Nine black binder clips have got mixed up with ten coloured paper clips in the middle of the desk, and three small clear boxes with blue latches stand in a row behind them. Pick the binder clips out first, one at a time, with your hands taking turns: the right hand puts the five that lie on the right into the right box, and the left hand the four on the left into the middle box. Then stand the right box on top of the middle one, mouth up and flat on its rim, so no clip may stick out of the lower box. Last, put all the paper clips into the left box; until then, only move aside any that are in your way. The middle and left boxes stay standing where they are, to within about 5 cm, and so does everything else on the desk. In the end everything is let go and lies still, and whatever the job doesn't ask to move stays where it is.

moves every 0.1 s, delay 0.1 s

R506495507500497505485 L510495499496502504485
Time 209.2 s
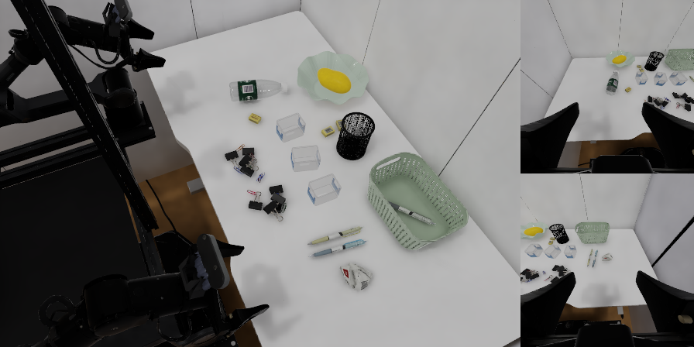C556 R495658304581549532538498407100 L435658446577554534540501408100

R511490514500495511485 L519491497492505508485
R516490521500493515493 L528491495489506511493
R519491524499493516500 L534492493487507512500
R520495527498494516500 L537497491487507513500
R522497529497494515500 L539499488488506513500
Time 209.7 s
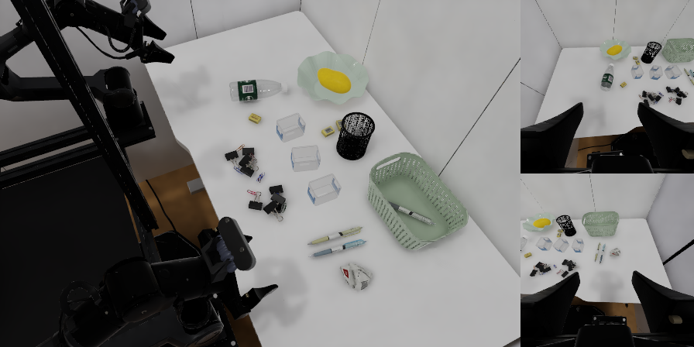C556 R500656312563568538547505412086 L446657444566572519533494406086

R522501531496495515500 L541504485489506513500
R521504535497494515500 L542507483490505514500
R518507537497494515500 L541511484493503514500
R516509538496495514500 L540513483494503514500
R512507529497497510500 L530510485495502510500
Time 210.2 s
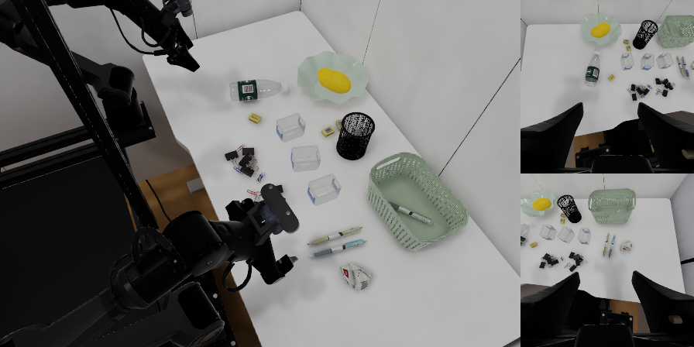C556 R507659325545582537552510415086 L460661439551586506528490405086

R511509528497497509500 L527513484496502509500
R512512529495497508500 L528516481496503510500
R510512527495497507500 L526515482497503509500
R508515529495497508500 L526518480497503510500
R508518530494497508500 L525522476497503511500
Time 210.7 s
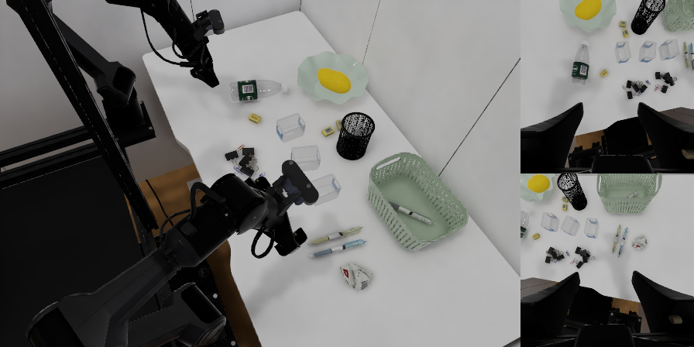C556 R510665337529590532555512417086 L471670432534594501525491404086

R507518529494497507500 L524522476497502510500
R505520529494498507500 L522525474498502510500
R504523530493498507500 L521527473498502510500
R503522530493497506500 L520528473499502510500
R501525529493497506500 L517530472499502510500
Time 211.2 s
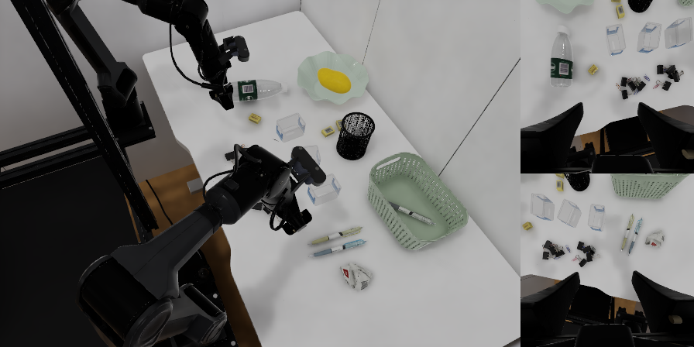C556 R510674348517596523556510418086 L478680423520598499523494403086

R499527527493497505500 L514531471500502510500
R498529527492498505500 L513533471500501510500
R500520519495498503500 L509523479500501507500
R499521518495498503500 L507524480500501507500
R496524519494498503500 L506528477501501507500
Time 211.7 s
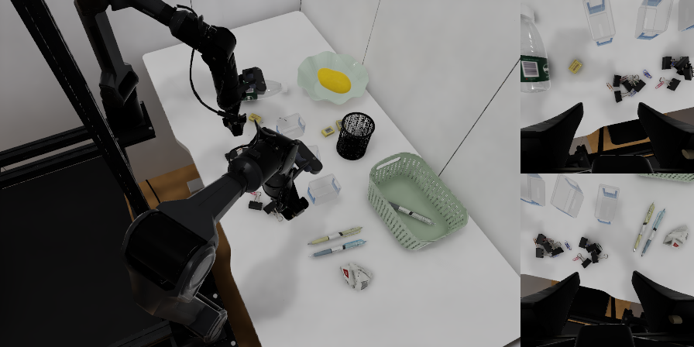C556 R509684357508599514559507419086 L482692415507600500520499402086

R494528522493498504500 L505532474501501508500
R495524518494498503500 L504527477501501507500
R496522515495498502500 L503515486500500504500
R496520513495498502500 L502506492
R496518511496499502500 L502501495
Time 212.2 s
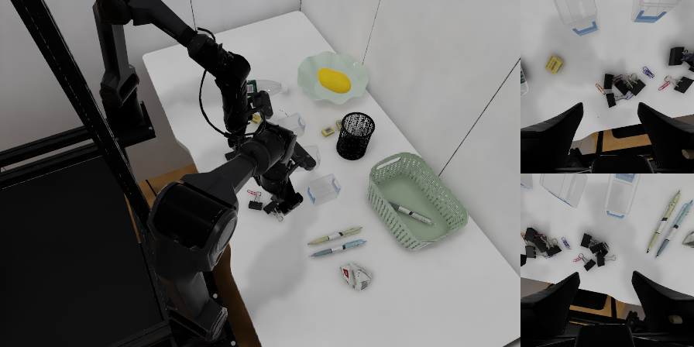C556 R505695364501600505561503421086 L483701409498600503519503402086

R496516509496499501500 L502501495
R497513508497499500500 L501501495
R498511507 L501501495
R499509506498499500500 L501501496
R500509506 L501500498
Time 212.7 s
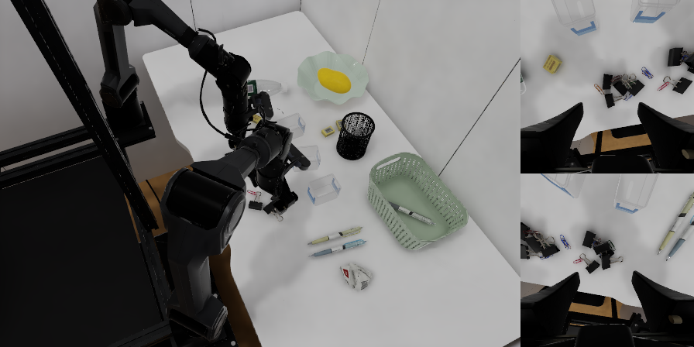C556 R503700366499600501561501421086 L483701408498600502519502402086

R500509505498499500500
R500509505
R500506504498500500500
R501504503
R502502502
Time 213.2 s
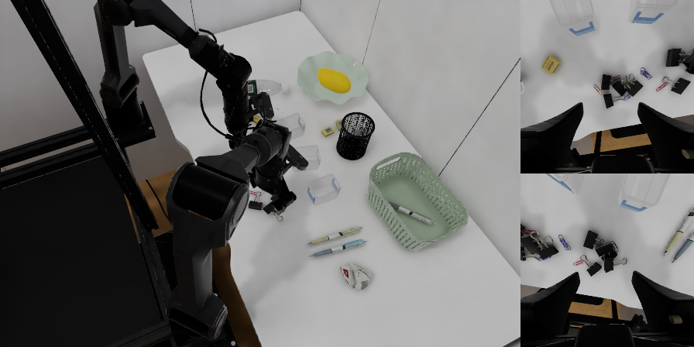C556 R503702367498600499562500421086 L484701408498600502519502402086

R501502500
hold
hold
hold
hold
hold
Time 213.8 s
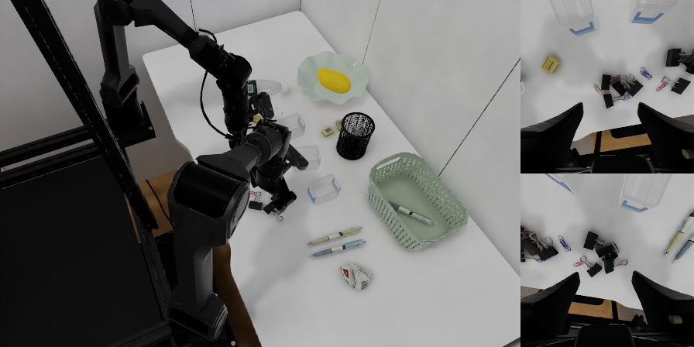C556 R503703367499600498562500421086 L484701408498600502519502402086

hold
hold
R501499500500507500462
R501499500500515501462
R501499500500521501477
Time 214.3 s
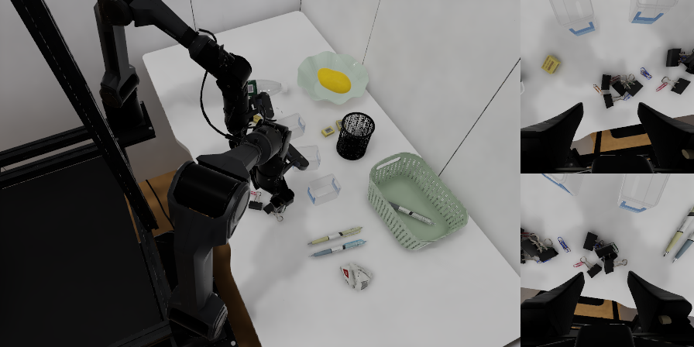C556 R503703368499600499554500416050 L484701408498600502519502402086

R501499500499523501495
R500499499499524502500 L499500499501508500462
R500499498499524502500 L499501499501516500462
R499499497498524502500 L499501499501522501476
R500499497498525502500 L500501499501525501495
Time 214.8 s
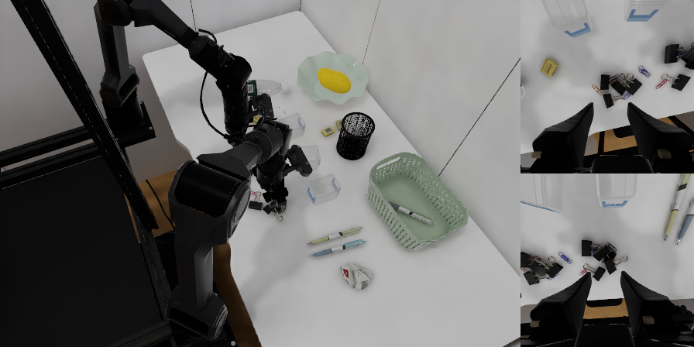C556 R504702368499600499526499403048 L484701407498600502505502400048

R500499497498526502500 L500501499501526501500
R500499497499526502500 L499500500501526501500
R500499497499525502500 L498500500502526501500
R500499497498525503500 L498500500502525501500
R499499498498525503500 L498501500502525501500
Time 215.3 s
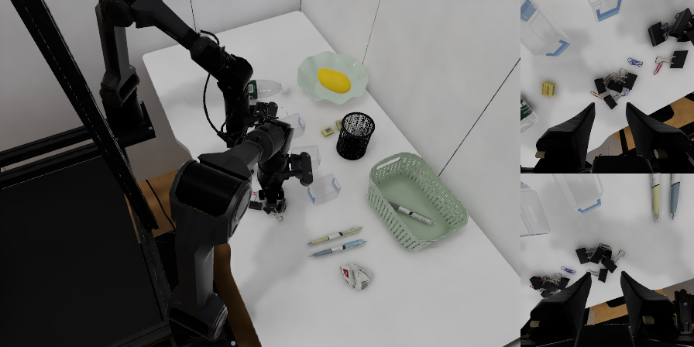C556 R505702368498600498492498400048 L484702406498600502471501404048

R499499498498525503500 L498501501502526501500
R498499497498526503500 L498501501502526501500
R499499497498526502500 L498501502502526501500
R499499497498526502500 L498500501502526501500
R499499497498525502500 L499500501502526501500
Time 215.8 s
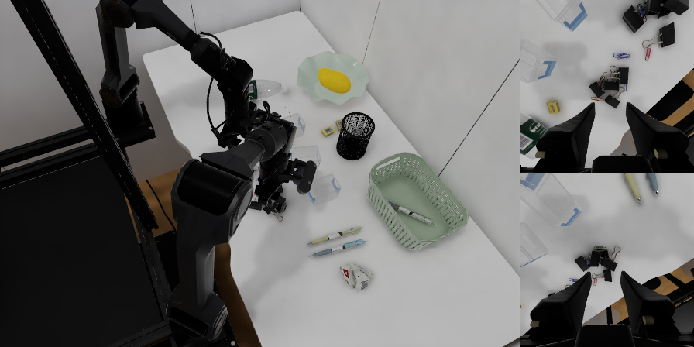C556 R505701368497600497460496409048 L484702405498600502441501419048

R499499497498525503500 L499500501502526502500
R499499497498525503500 L498501502502526502500
R498499497498526502500 L498501502502526502500
R498499497497526502500 L498501502502526501500
R498500497498518502500 L498501501501526501500
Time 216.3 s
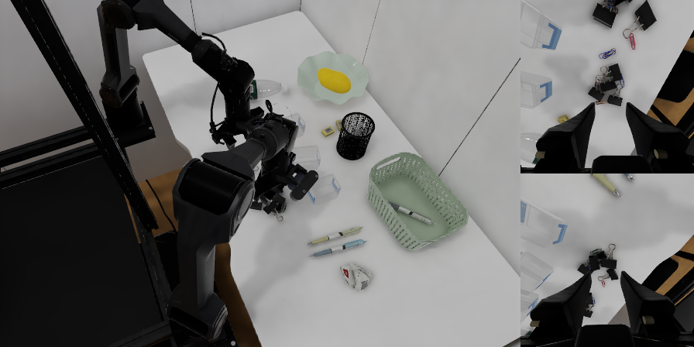C556 R505701368496600497434495425048 L484702405498600503420500441048

R498500497498510502500 L498501501501526501500
R498500497499504502500 L498501501501526502500
R498500497499502502500 L498501501502526502500
R497500497 L498500501502526502500
R498500497 L498500501502526502500
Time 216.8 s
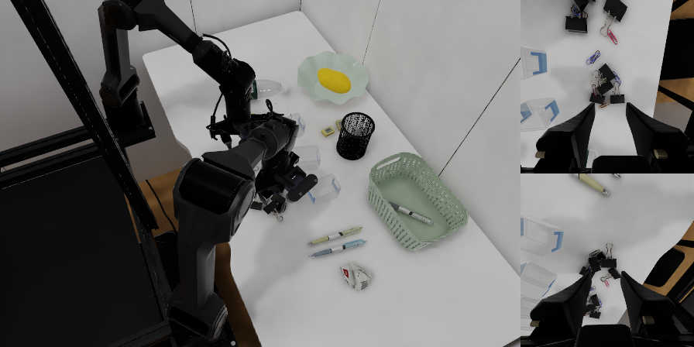C556 R505701368496600496429494430048 L484702404497600503403498474048

R498500498 L498500502501526502500
R499500498 L498501502501526501500
L498501502501526502500
L498501501501526502500
L498501501501526502500
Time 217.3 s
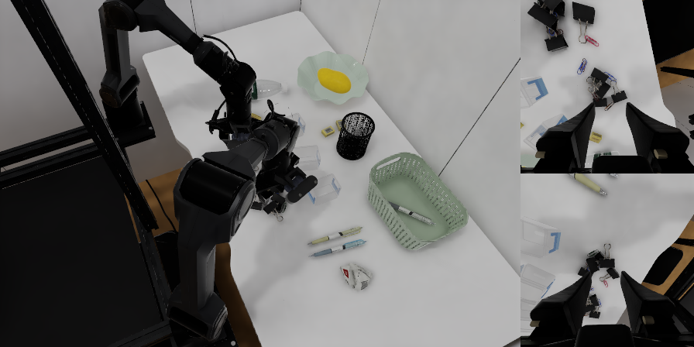C556 R505701367494600496428493431048 L484702404497600503400497505048

L497501501501526502500
L497501501501526502500
L497501502502526502500
L497501502502526502500
L497501502501526502500
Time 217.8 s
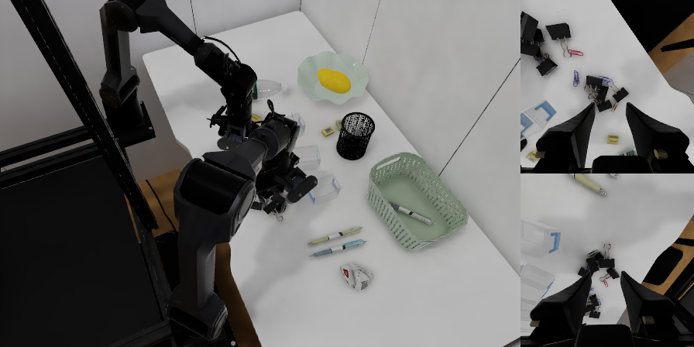C556 R505701367494600496428493431048 L484703403497600503409496541048

L497501502501518502500
L498500502501510502500
L498500503502504501500
L497500503502502501500
L497501503
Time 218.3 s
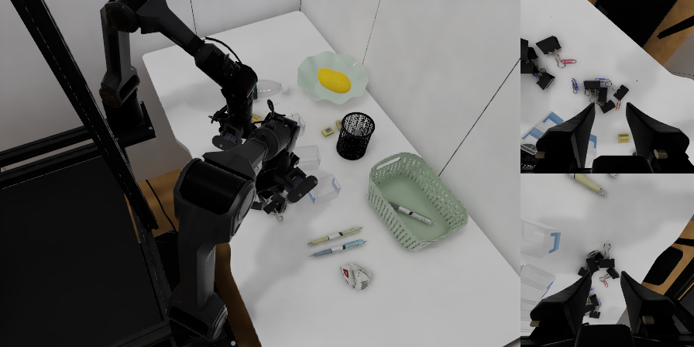C556 R505701367494600496428493431048 L484703403497600503414495551048

L497501503
L497500503
L497501502
L498501501
hold
hold
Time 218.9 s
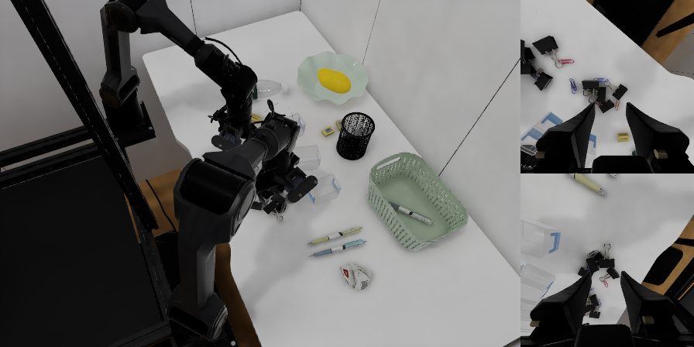C556 R505701367494600495428493431048 L483703403496600504415494552048

hold
R499511498500502500500 L505502487
R498521497500504501500 L511504473
R499526497501505500500 L515505467
R500525500501504500500 L512502477
R501521502 L507500489
R501516503 L504498497
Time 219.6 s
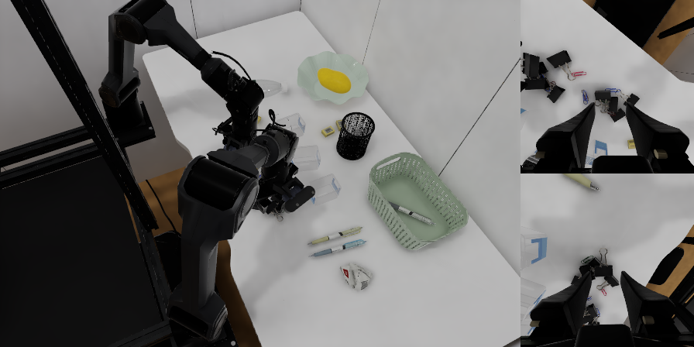C556 R504709365493600495426491434048 L486705395495600505416493554048

R501512503 L503498498
R501508503 L504498498
R501506503 L503498498
R501504502 L502499499
R501503502
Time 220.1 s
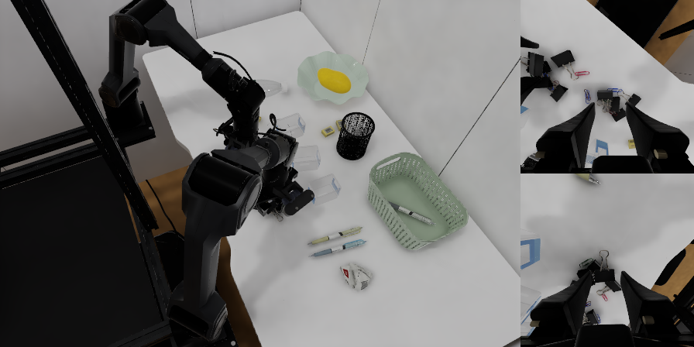C556 R504711365493600495426491434048 L487704395496600505415494552048

R501503502
R501502502
R501502501501500499474
R500501501501500500474
R500501501500500500487
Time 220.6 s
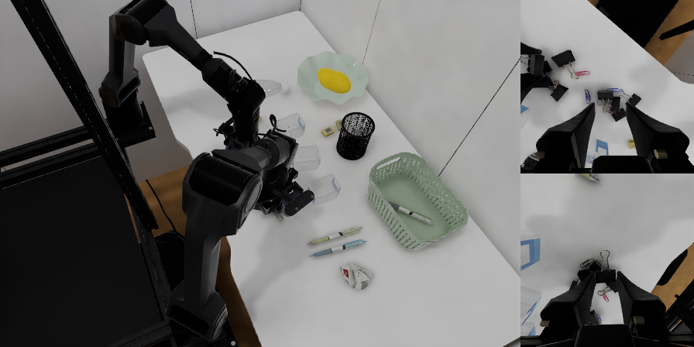C556 R504712366493600496425492434033 L487704395496600505415494552048

R500500500500500500490
R500500500500500500490
R500500500500500500490
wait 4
R500499500
R500498500
R500491500
R500486500
R500485500
R500483501
R501482502
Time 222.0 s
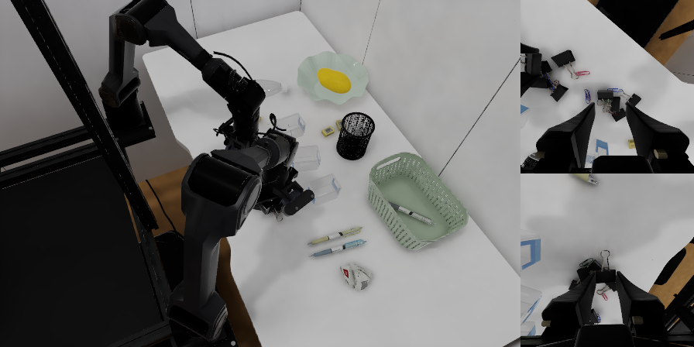C556 R504710365493600495425491434033 L487704395496600505415494552048

R501482501
R500482501
R500483501
R500483501
R500485501
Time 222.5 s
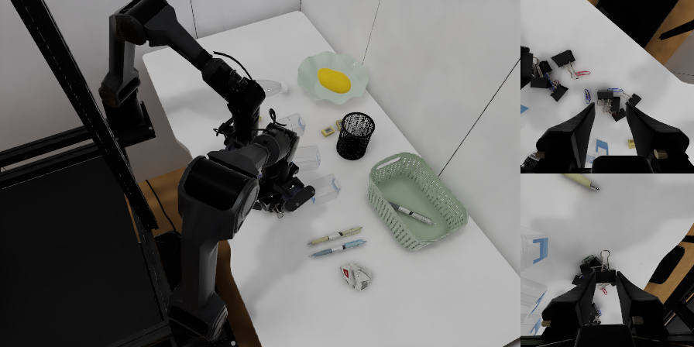C556 R504706365493600495425491434033 L487704395496600505415494552048

R500488501
R500490501
R500491501
R501491501
R500493501
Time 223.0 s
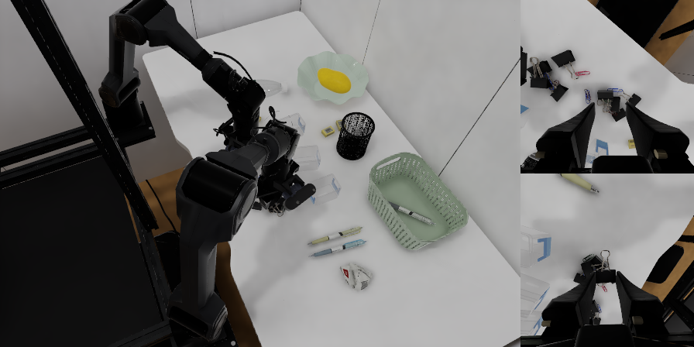C556 R504704366493600495425492434033 L487704395496600505415494552048

R500496501
hold
hold
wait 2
R507499502501492500490 L499499493
R513499504502484499490 L498499486499499500500
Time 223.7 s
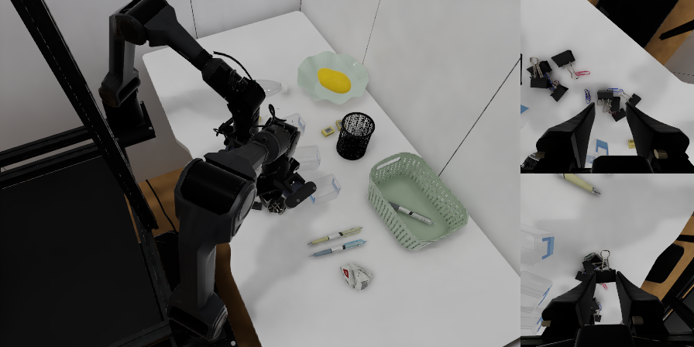C556 R505702366494600496427493432033 L488704394496600505415494552048

R518499506502478499490 L497499488
R520500506501475499490 L497500492
R521502505500474499490 L497500496
R521503504500474499490 L498500497
R522504503500474499490 L498500498
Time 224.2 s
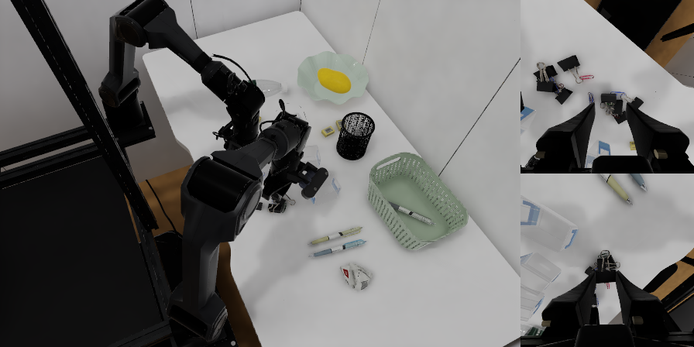C556 R512701370495600499449497414033 L488704392497600505415495552048

R523504503500474499490 L497500498
R523504503500473498490 L498500498
R522504504500473498490 L498500498
R522504504499473498490
R523505504499474498490
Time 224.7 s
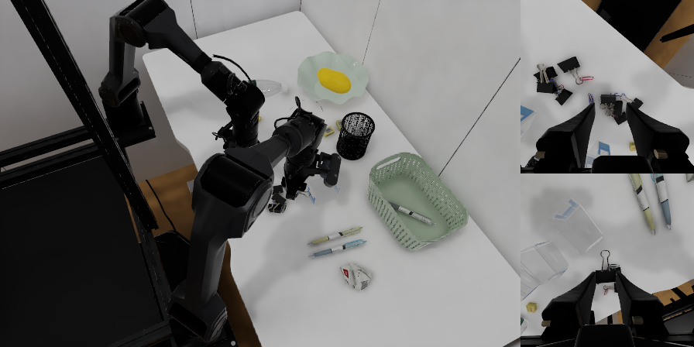C556 R520700373496600501482500402033 L487704392496600504415494552048

R523505503499474498490
R523506503499474498490
R516505501499481498490
R515505501499483498490
R514505501499484498490
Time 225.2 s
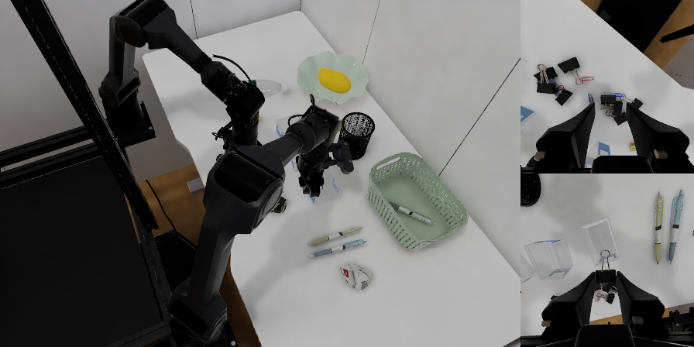C556 R527701375498600501511501401033 L487704392496600504415494552048

R515506502499483498490
R511506500499488498490
R510506499499490499490
R511505500499490499490
R512505501499488498490
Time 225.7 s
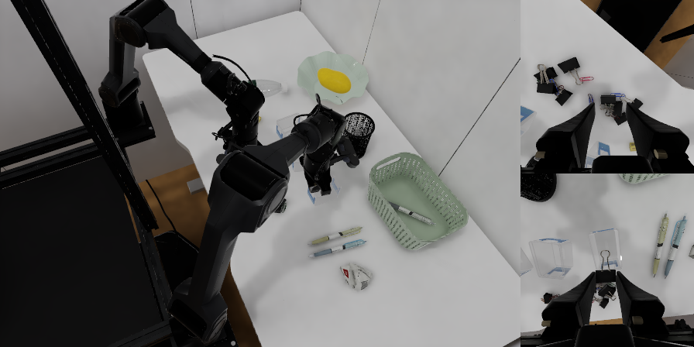C556 R531701376499600502528502404033 L487704392496600504415494552048

R512505501499488498490
R511506500499489499490
R508505499499492499490
R506505498498495499490
R504505498
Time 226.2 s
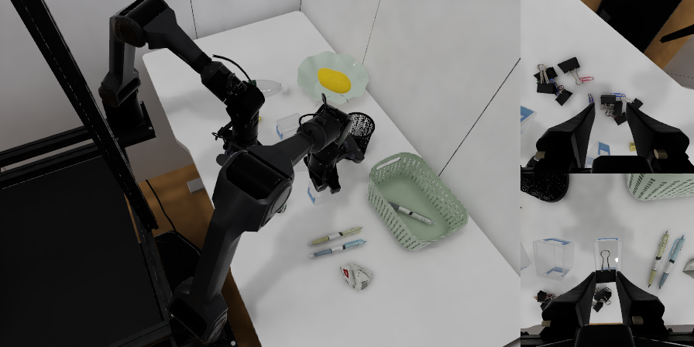C556 R533701377499600502537502407032 L487704392496600504415494552048

R503505499
R503505498
R503505499
R503504499
R502502500
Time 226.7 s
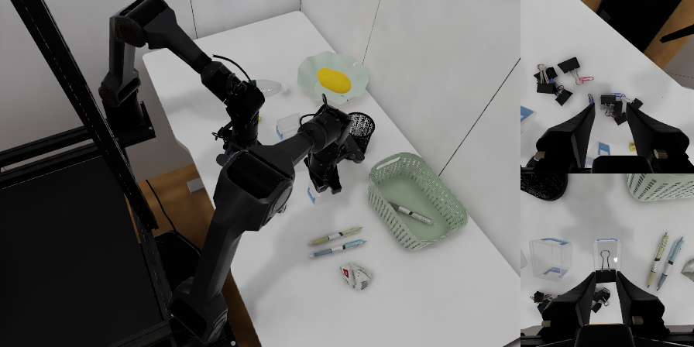C556 R533702376499600500538501408032 L487704392496600504415494552048

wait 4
R500500499
R500500498
R499505498
R499510497
R499512497
R500512498
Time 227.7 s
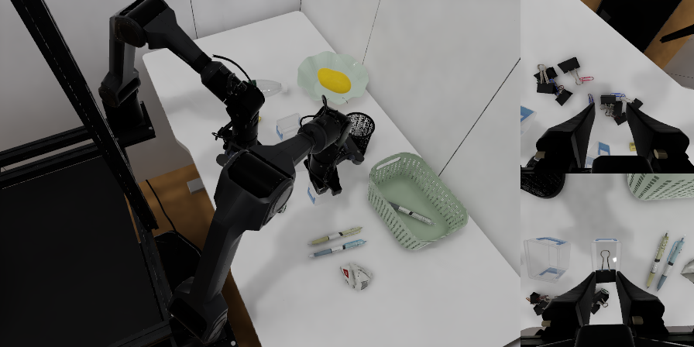C556 R533704376499600500539500408032 L487704392496600504415494552048

R500509499
R500506499
R500504499500501500514
R500503498500501500510
R500503498500501500506
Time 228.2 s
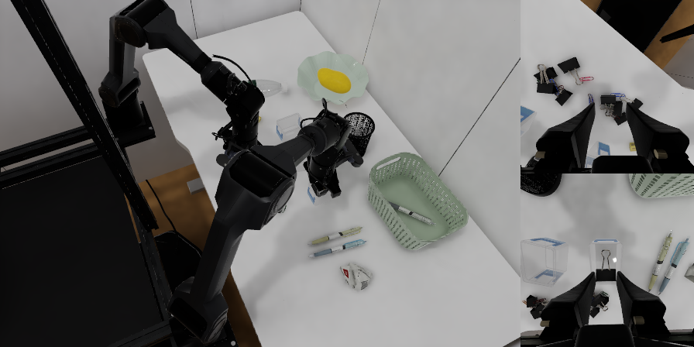C556 R533706376500600500539500408035 L487704392496600504415494552048

R500503499500501500506
R500502499500501500506
R500502499500500500506
R500502499500500501506
R500496499500500501506
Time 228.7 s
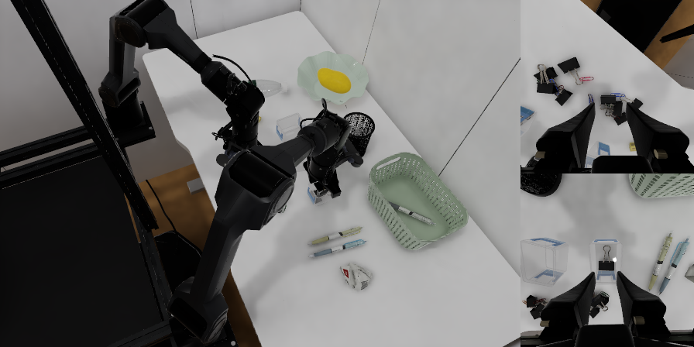C556 R533706376500600500539500408035 L487704392496600504415494552048

R500489499500501500506
R500490499500501500506
R500491499500500501506
R500491500500500500506
R499491501500500500506
R498491501500500500506
R498491501500499500506
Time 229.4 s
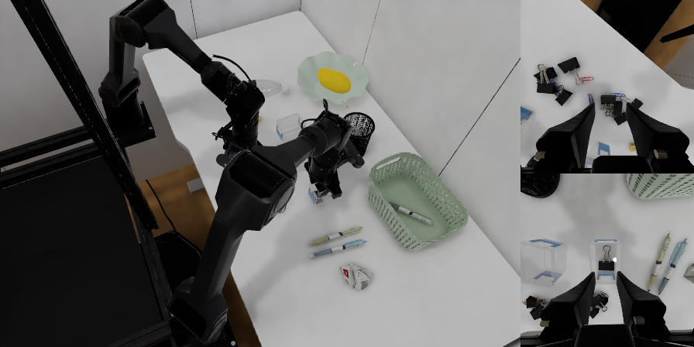C556 R534705375499600500538500408035 L487704392496600504415494552048

R499491502501499500506
R500492502501500500506
R501494502501500499506
R500497502501500500506
R500499501501500500506
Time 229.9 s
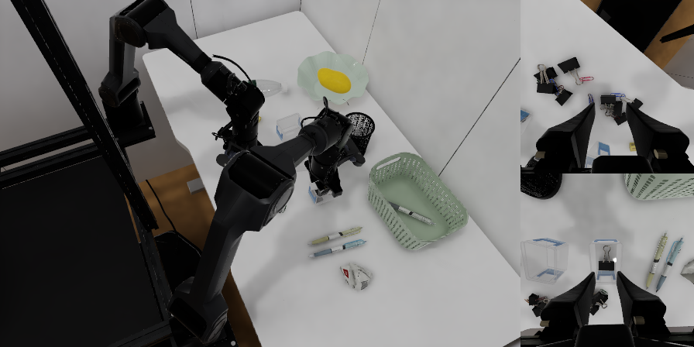C556 R534703375500600500538500408035 L487704392496600504415494552048

R500500501500500500506
R499500501500500500506
R499502500500500500506
R500504500500500500506
R500505500500500500506
R500506500500500500506
R499506499500500501506
R499506499500500501506
R499506499500500501493
R498506500499500500493
R498506500499500500495
R499505500
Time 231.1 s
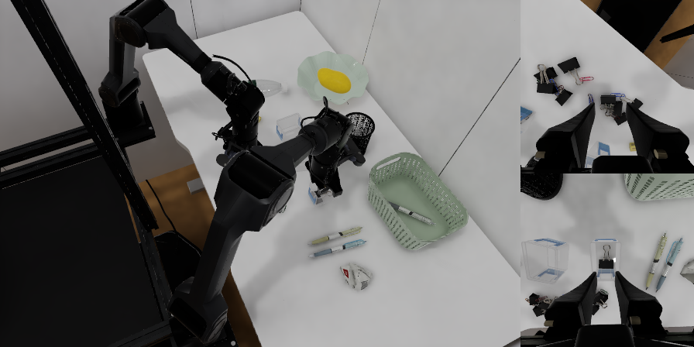C556 R534704375500600500538500408029 L487704392496600504415494552048

R500505499
R500500500
R500500500
hold
hold
R496493490500494500519 L500514500
